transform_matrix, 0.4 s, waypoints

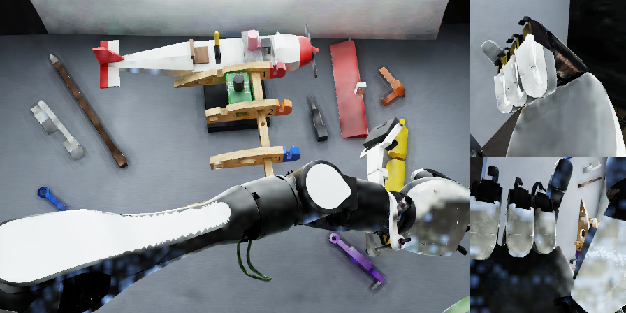R 214 68 191, 50 84 19, -8 -17 98, 37, tips 38 103 70, 40 43 77, 25 72 4, 40 72 -9, 54 69 -26. L 417 -183 53, 0 0 -100, -21 -98 0, 40, tips 29 -101 70, 31 -38 72, 17 -69 6, 31 -69 -8, 46 -70 -20. Camera 169 52 745, 44 0 -90, 0 -100 0
right matrix: -0.860 -0.081 0.504 0.214 0.510 -0.167 0.844 0.068 0.016 0.983 0.185 0.191; gripper: 0.037; thumb: 0.038 0.103 0.070; index: 0.040 0.043 0.077; middle: 0.025 0.072 0.004; ring: 0.040 0.072 -0.009; little: 0.054 0.069 -0.026
left matrix: 0.977 -0.212 -0.005 0.417 -0.212 -0.977 -0.003 -0.183 -0.004 0.004 -1.000 0.053; gripper: 0.040; thumb: 0.029 -0.101 0.070; index: 0.031 -0.038 0.072; middle: 0.017 -0.069 0.006; ring: 0.031 -0.069 -0.008; little: 0.046 -0.070 -0.020

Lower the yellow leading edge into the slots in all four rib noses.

right matrix: -0.860 -0.081 0.504 0.214 0.511 -0.167 0.843 0.068 0.016 0.983 0.185 0.191; gripper: 0.043
left matrix: 0.977 -0.213 -0.006 0.417 -0.213 -0.977 -0.002 -0.184 -0.005 0.004 -1.000 0.011; gripper: 0.038; thumb: 0.029 -0.102 0.071; index: 0.031 -0.037 0.072
